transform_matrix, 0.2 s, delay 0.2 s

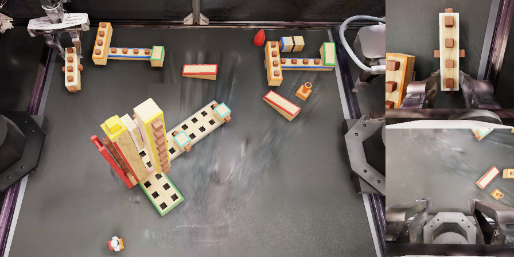R -5 -278 287, -1 30 -95, 100 2 0, 53. L 289 351 25, -26 -5 -97, -17 99 0, 31. Camera -254 2 729, 41 0 -91, 1 -100 0
right matrix: -0.016 1.000 -0.010 -0.005 0.953 0.018 0.302 -0.278 0.302 -0.005 -0.953 0.287; gripper: 0.053
left matrix: -0.952 -0.166 -0.257 0.289 -0.160 0.986 -0.045 0.351 0.261 -0.002 -0.965 0.025; gripper: 0.031

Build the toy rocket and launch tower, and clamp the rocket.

right matrix: -0.015 1.000 0.006 0.002 0.958 0.012 0.287 -0.271 0.286 0.010 -0.958 0.285
left matrix: -0.954 -0.157 -0.257 0.290 -0.150 0.988 -0.045 0.348 0.261 -0.004 -0.965 0.036; gripper: 0.000
